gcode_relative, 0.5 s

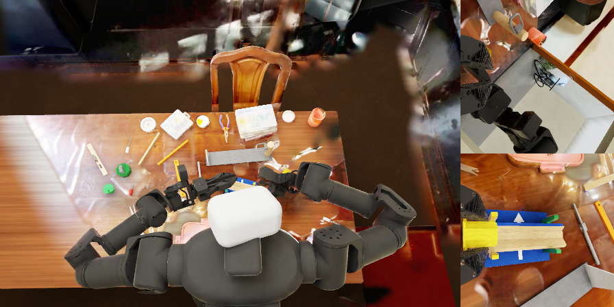R 284 -98 93, 8 50 -86, 96 -28 -8, 35. L 312 8 229, 35 -93 -10, -72 -34 60, 16. Camera 28 25 1325, 33 0 -94, -2 -100 0

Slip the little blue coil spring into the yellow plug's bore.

T1 G91 G1 X0.7 Y0.3 Z-13.7 A0.1 B0.1 C-0.1 S0.0
T2 G91 G1 X0.0 Y0.0 Z0.0 A0.0 B0.0 C0.0 S17.2
